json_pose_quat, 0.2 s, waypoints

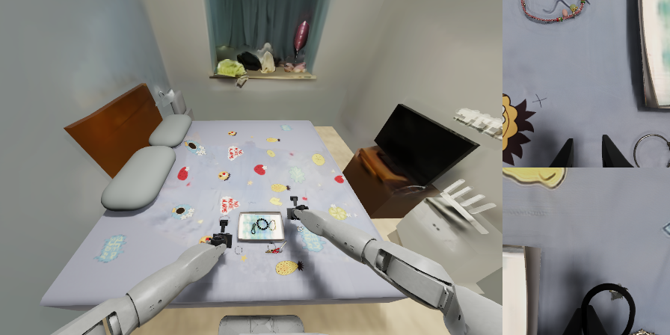R 651 -207 107, 45 2 -89, 2 -100 -1, 4. L 499 210 111, 50 -2 -87, -5 -100 -1, 19. Base. Camera 155 62 1022, 71 0 -70, 0 -100 0
{"right": {"position": [0.651, -0.207, 0.107], "rotation": [0.007, -0.973, -0.009, -0.231], "gripper": 0.004}, "left": {"position": [0.499, 0.210, 0.111], "rotation": [0.001, 0.966, -0.025, 0.257], "gripper": 0.019}, "base": [0.000, 0.000, 0.000]}

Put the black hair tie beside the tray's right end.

{"right": {"position": [0.654, -0.207, 0.079], "rotation": [0.007, -0.973, -0.009, -0.233], "gripper": 0.000}, "left": {"position": [0.483, 0.202, 0.099], "rotation": [0.001, 0.980, -0.023, 0.199], "gripper": 0.016}, "base": [0.000, 0.000, 0.001]}
